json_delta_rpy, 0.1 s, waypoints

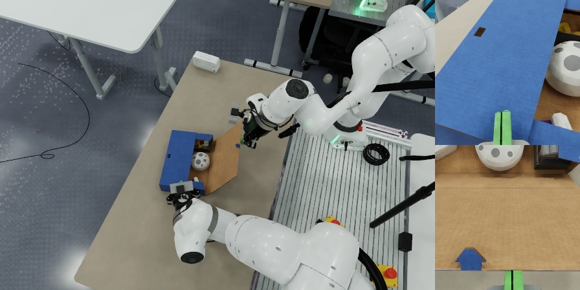R 408 -21 193, 42 9 -90, 21 -98 0, 0. L 587 174 78, 48 -76 -45, -85 -53 0, 0. Camera 305 570 1169, 16 -48 -86, -95 -32 0

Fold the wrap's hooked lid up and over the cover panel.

{"right": {"position": {"x": 35.7, "y": 8.6, "z": 16.1}, "rotation": {"roll": 0.0, "pitch": 0.6, "yaw": 0.0}}, "left": {"position": {"x": -1.4, "y": 0.4, "z": -5.4}, "rotation": {"roll": 0.1, "pitch": 0.5, "yaw": 0.0}, "grip": 0.01}}
